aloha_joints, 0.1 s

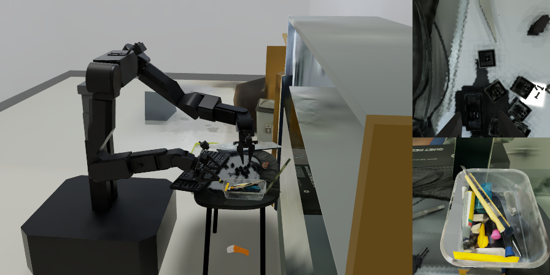R joints 4 4 -1 -104 -4 0 31, 448 -224 88, 94 0 -35, 0 -100 0, 99. L joints 54 0 -36 37 20 -59 -56, 560 -14 51, 8 -40 -91, -98 -18 -1, 26. Camera 562 -1767 802, -10 93 -34, 99 10 0
[0.942, -0.005, -0.637, 0.639, 0.351, -1.021, -0.973, 0.26, 0.065, 0.065, -0.016, -1.816, -0.074, 0.001, 0.541, 0.99]

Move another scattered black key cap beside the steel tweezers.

[0.948, -0.057, -0.646, 0.640, 0.365, -1.085, -0.926, 0.27, 0.069, 0.065, -0.016, -1.813, -0.074, 0.001, 0.535, 0.99]
